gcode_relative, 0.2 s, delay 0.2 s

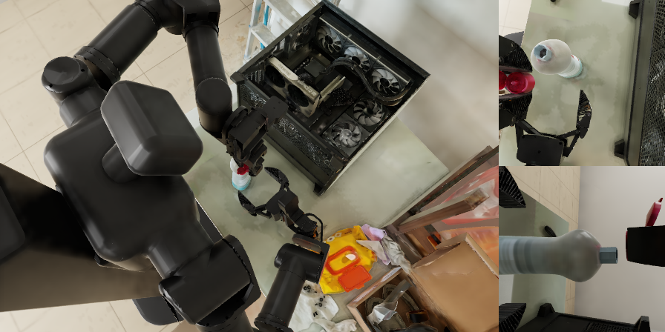R 249 -19 130, -11 96 -24, 99 11 1, 105. L 239 -22 267, 0 -1 -100, 24 -97 1, 26. Camera 55 -274 1170, 20 26 -94, 80 -60 0

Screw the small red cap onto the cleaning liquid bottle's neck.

T1 G91 G1 X-0.4 Y7.7 Z-1.5 A0.5 B-0.2 C0.0 S105.2
T2 G91 G1 X0.3 Y6.7 Z-0.7 A0.0 B0.0 C0.0 S0.0
